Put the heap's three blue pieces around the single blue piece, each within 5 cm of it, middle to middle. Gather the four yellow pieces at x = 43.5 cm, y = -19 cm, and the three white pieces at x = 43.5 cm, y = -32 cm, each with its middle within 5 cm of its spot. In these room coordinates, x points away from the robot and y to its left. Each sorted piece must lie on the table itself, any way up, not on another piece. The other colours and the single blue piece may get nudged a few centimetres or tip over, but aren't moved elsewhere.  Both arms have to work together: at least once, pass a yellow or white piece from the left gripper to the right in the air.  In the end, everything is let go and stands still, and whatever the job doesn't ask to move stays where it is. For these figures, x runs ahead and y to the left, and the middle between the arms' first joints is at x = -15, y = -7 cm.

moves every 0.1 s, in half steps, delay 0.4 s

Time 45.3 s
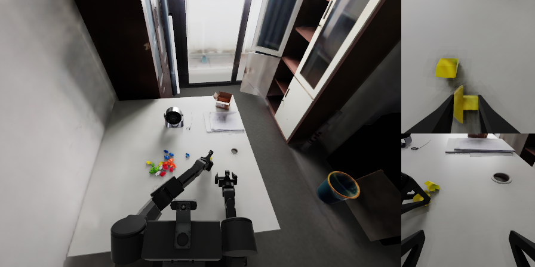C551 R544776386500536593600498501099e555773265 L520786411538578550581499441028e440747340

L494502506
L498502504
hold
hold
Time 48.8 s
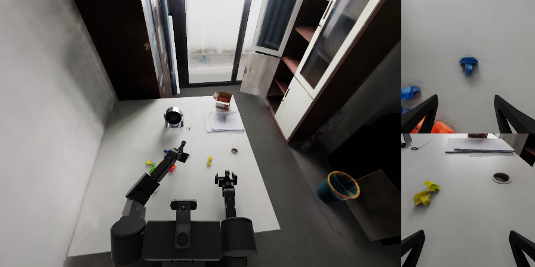C551 R544776386500536593600498501099e555773265 L468771418524585547589500454067e405741338

L420486522496490500500
L421484523497490499500
L421486523496490500500
L427490522496492500500
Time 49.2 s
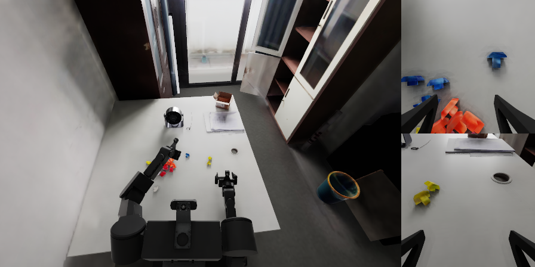C551 R544776386500536593600498501099e555773265 L455769421521586546590501457067e398738337

L434492522497492499500
L446494518497492499500
L468504516499494498500e487480505
L483510519e496484509
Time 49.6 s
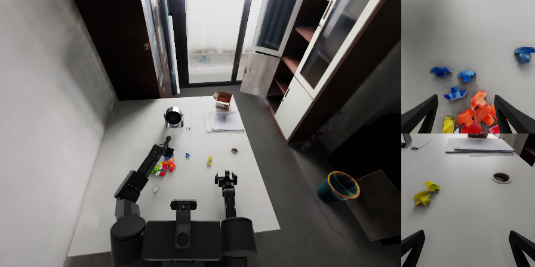C551 R544776386500536593600498501099e555773265 L441768425517588544592501461067e393734336

L488514514
L490514511
L498510508
L499508510
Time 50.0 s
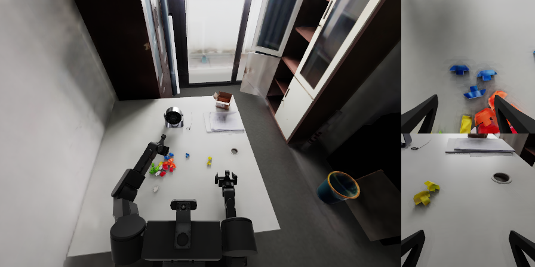C551 R544776386500536593600498501099e555773265 L434769428516589544593501464067e390731337

L502506511
L504508511
L510504508
L511500507
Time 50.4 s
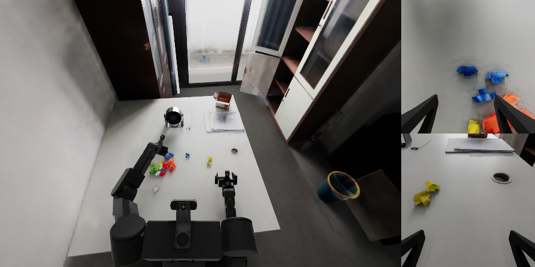C551 R544776386500536593600498501099e555773265 L431773429514589543594502465067e390730337

L512494505
L512492505
L512492505
L512492505
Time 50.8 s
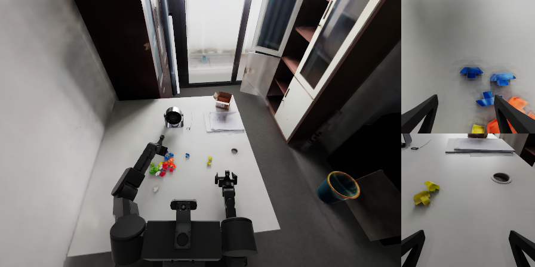C551 R544776386500536593600498501099e555773265 L430775430514589543594502466067e391730338

L509494504
L505496501
hold
hold
hold
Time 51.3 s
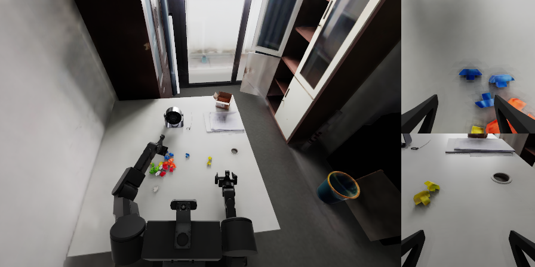C551 R544776386500536593600498501099e555773265 L431774431515589543594502465067e391730338

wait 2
L505518509497500499487
L510536517497500499487
L507532512497500499492
L502532508
L494530510
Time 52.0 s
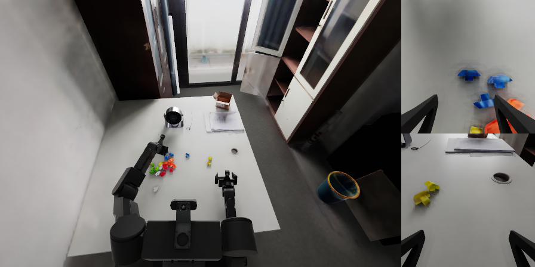C551 R544776386500536593600498501099e555773265 L431774431515589543594501465064e392730339

L497528506
L501524506
L499520510
L497518506
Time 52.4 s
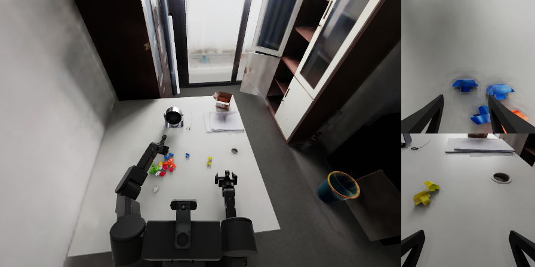C551 R544776386500536593600498501099e555773265 L433779434517589543593499464053e395730341

L494516506
L497516506
L498516508
L499512505
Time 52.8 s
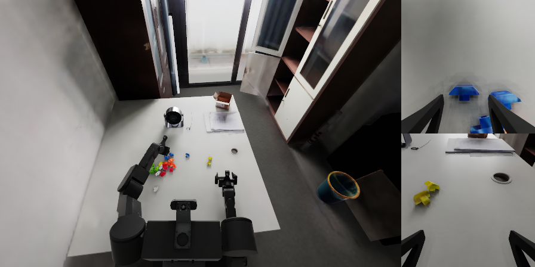C551 R544776386500536593600498501099e555773265 L434783436518589543593498464053e398729343

L496510505
L493510504
L494508501
L496506500
